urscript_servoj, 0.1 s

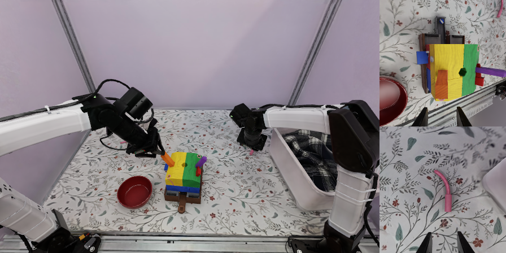R joints 32 110 79 -46 25 59, 377 -244 81, 41 -25 -88, -50 -86 0, 30. L joints -44 85 76 -54 13 -46, 227 125 198, 18 -47 -87, -8 -88 46, 34. Camera -172 9 649, 77 2 -64, 2 -100 -1
servoj([0.5610, 1.9177, 1.3758, -0.8025, 0.4316, 1.0315]) # right
rq_move(173) # right
servoj([-0.7649, 1.4792, 1.3281, -0.9465, 0.2190, -0.8082]) # left
rq_move(163) # left

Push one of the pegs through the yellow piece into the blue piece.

servoj([0.5497, 1.9548, 1.3621, -0.8108, 0.4900, 1.0246]) # right
rq_move(175) # right
